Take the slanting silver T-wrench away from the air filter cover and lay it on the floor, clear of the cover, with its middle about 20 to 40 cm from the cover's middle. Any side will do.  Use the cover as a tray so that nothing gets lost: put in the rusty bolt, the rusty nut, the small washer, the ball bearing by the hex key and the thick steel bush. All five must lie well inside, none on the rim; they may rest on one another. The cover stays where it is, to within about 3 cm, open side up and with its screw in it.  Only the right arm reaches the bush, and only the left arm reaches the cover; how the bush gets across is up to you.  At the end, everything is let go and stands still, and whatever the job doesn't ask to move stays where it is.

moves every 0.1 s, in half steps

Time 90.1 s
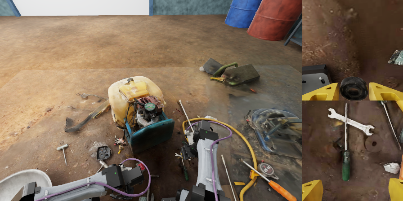C546 R555682324498599513599500514058 L469697284500600500600500495026

L441492539500514502490
L442494535499518504490
L439494541499518504490
L426494553499514504490
L444494536500518502490
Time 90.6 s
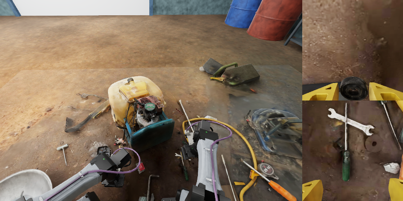C546 R555682324498599513599500514058 L458696295500600500600500497026

L446494534500520502490
L445494542500520502490
L432494556500514502490
L453492544502516500490
L459486555506520499490
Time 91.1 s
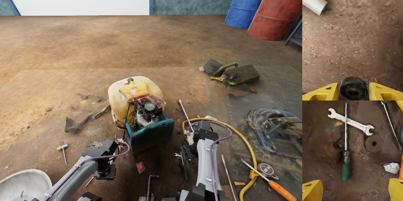C546 R555682324498599513599500514058 L446698301499600495600501495026

L456482569511520498490
L441484584511514498490
L456486567510514500490
L460486570510516500490
L456484577510514500490
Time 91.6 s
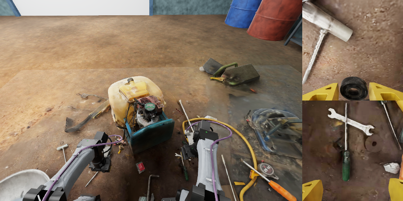C546 R555682324498599513599500514058 L438698311500600495600500492026

L443484591510510500490
L455486573512510502490
L459486573512512502490
L458486577510510502490
L457486575508508502490
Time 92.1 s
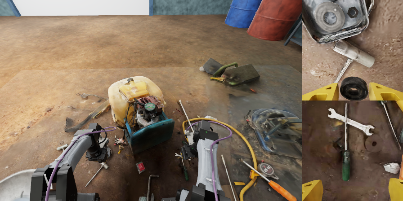C546 R555682324498599513599500514058 L431698322501600495600499490026

L459488575510508502490
L462488570507508504490
L464498566507506504490
L470510561507504504490
L478520540507504504490
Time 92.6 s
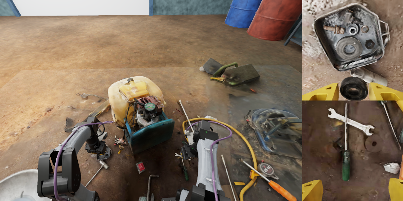C546 R555682324498599513599500514058 L426700333501600496599499489026

L484524529507502504490
L485512524509502504490
L489518516505502503490
L492522511
L493526507
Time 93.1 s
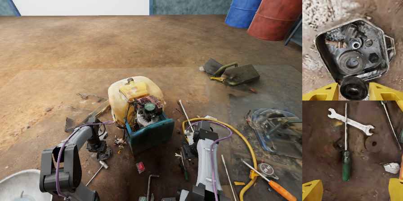C546 R555682324498599513599500514058 L426703336501600499599499488026

L493520505
L493514507
L492514509
L495518507
L497520505502500502490
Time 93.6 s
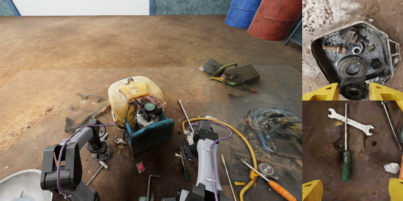C546 R555682324498599513599500514058 L426707336501600498599499488026

L497518505
L496510507
L496506507
L497502505
L497502504
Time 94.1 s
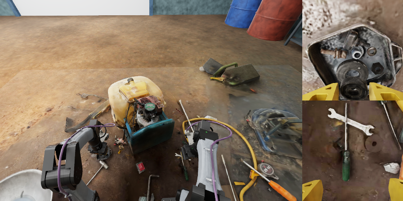C546 R555682324498599513599500514058 L426708337500600499599499488026

L497502504
L495502503
L495502503
L495502503
L495502503
L495502503
L496502501
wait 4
L500506500
L500512500
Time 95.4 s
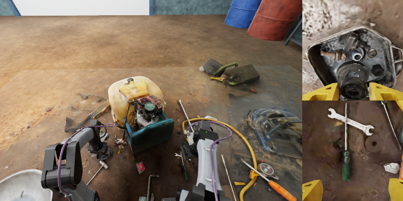C546 R555682324498599513599500514058 L426709337500600499599499488026

L500516500
L502518502
L501512504502498500514
L501506504502498500510
L501502504502498500508
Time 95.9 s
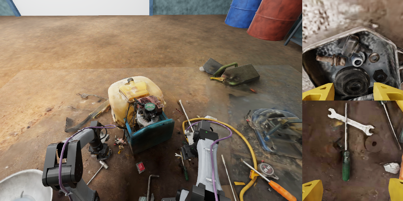C546 R555682324498599513599500514058 L426712337500600499599499488034

hold
hold
hold
L501484496
L502466492
L504438493502500500511
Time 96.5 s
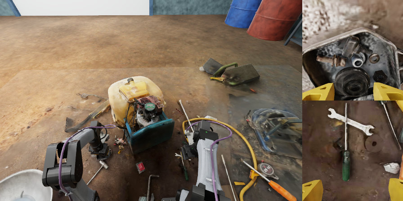C546 R555682324498599513599500514058 L426711336501600499599499489036

L507410495506500499511
L509378506515500499522
L511362508518500500517
L509396498511500498510
L507438487
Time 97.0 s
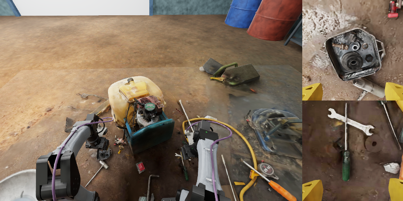C546 R555682324498599513599500514058 L427694339499600507599501489058

L505470483
L505478487
L504478493
L505478497
L504478499
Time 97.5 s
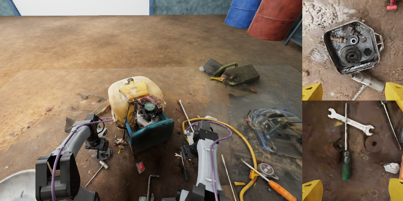C546 R555682324498599513599500514058 L427694337500600505599501489058

L504478499
L502478498
L502478498
L504478501
L504478503
L504478503
L503478505
L503478505
L503478505
L504478503
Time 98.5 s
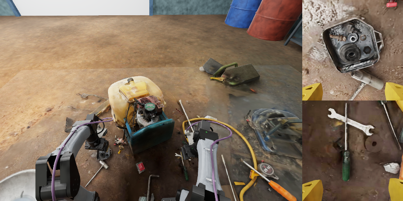C546 R555682324498599513599500514058 L427694337500600504599501489058

L504478503
L504480503
L504482503
L504484503
L502486502
